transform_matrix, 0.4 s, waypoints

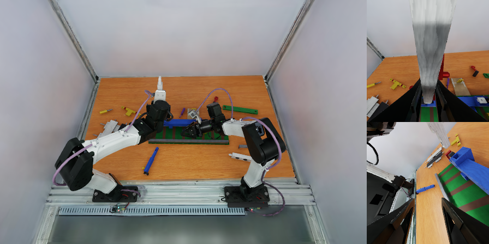R 273 -14 115, -10 95 -31, 69 -16 -71, 50. L 373 97 236, 94 0 -34, -3 -100 -7, 20. Camera -173 -9 944, 52 0 -85, 0 -100 0
right matrix: 0.721 0.685 -0.103 0.273 0.284 -0.157 0.946 -0.014 0.632 -0.711 -0.307 0.115; gripper: 0.050
left matrix: 0.335 -0.027 0.942 0.373 -0.073 -0.997 -0.002 0.097 0.939 -0.068 -0.336 0.236; gripper: 0.020

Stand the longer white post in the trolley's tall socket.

right matrix: 0.722 0.684 -0.103 0.273 0.284 -0.156 0.946 -0.015 0.631 -0.712 -0.307 0.115
left matrix: 0.244 -0.009 0.970 0.370 -0.026 -1.000 -0.003 0.093 0.969 -0.025 -0.245 0.227; gripper: 0.008
